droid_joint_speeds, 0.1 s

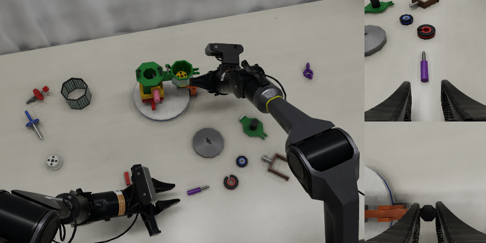R joints 12 127 -90 6 26 14, 520 -143 63, 51 19 -84, 0 -98 -22, 15. L joints -28 116 -33 58 -54 -11, 239 3 48, 16 -85 -50, -98 -19 0, 30. Camera -6 9 986, 42 -5 -91, -13 -99 0

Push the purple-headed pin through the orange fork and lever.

[0.00, 0.00, 0.00, 0.00, 0.00, 0.00, 1.00, 0.03, -0.03, 0.02, 0.03, 0.00, -0.01, 0.71]
